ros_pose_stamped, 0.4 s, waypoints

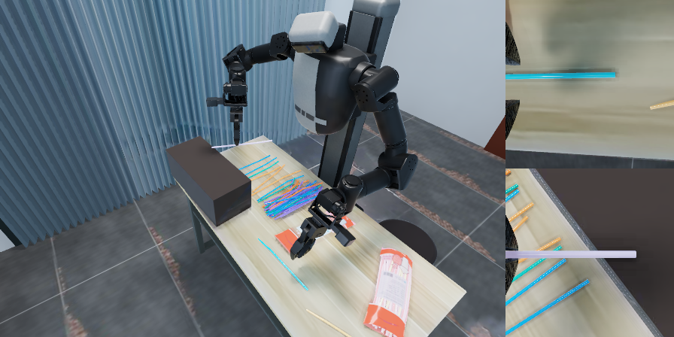R 330 -182 214, 10 12 -99, -54 -83 -16, 6. L 425 367 73, 47 -1 -89, 89 2 47, 31. Camera 892 769 997, -43 -63 -65, -83 56 0
right_pose: {position: {x: 0.3302, y: -0.1819, z: 0.2135}, orientation: {x: -0.955, y: 0.284, z: -0.033, w: 0.074}}
right_gripper: {position: 0.0060}
left_pose: {position: {x: 0.4255, y: 0.3666, z: 0.0729}, orientation: {x: 0.681, y: 0.692, z: 0.165, w: 0.174}}
left_gripper: {position: 0.0313}

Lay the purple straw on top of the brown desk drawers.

right_pose: {position: {x: 0.4373, y: -0.1727, z: 0.2009}, orientation: {x: -0.908, y: 0.411, z: -0.051, w: 0.069}}
right_gripper: {position: 0.0000}
left_pose: {position: {x: 0.4257, y: 0.3666, z: 0.0730}, orientation: {x: 0.681, y: 0.692, z: 0.165, w: 0.174}}
left_gripper: {position: 0.0324}
